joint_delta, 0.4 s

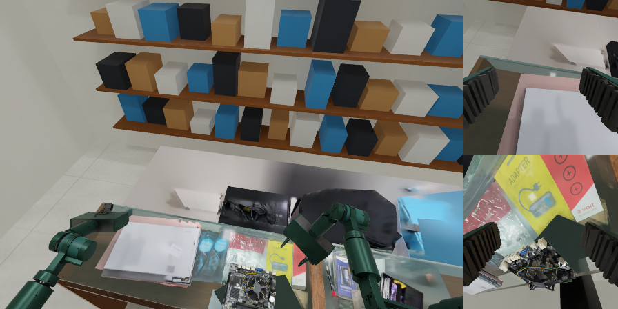R joints -82 101 119 -81 2 87 37, 413 -241 88, -2 26 -96, -75 -64 -16, 80. L joints 80 89 -92 -79 10 44 -18, 545 442 171, 73 -3 -69, -2 -100 3, 80. Torso joints 152. Base. Camera 59 -2 948, 73 -1 -69, -1 -100 0

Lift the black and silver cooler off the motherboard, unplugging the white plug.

R545549506539451585600500 B500500500
